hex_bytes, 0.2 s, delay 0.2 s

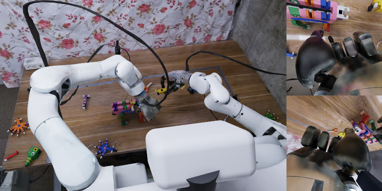R 104 872 721, -40 92 -7, 15 -1 -99, 18, tips 3 -157 237, 3 -185 238, 9 -149 145, 31 -152 139, 49 -153 126. L -10 934 629, -29 83 48, 87 44 -23, 20, tips -31 156 224, -30 186 222, -17 158 128, 3 162 122, 21 171 111. Camera 1060, 0 78 62, 100 0 0

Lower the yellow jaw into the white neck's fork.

7E77F88388157ED7E8FFF800800800800800800800800800800800800800800800800800800800800800C50800800800800800800800800800800800800800800800
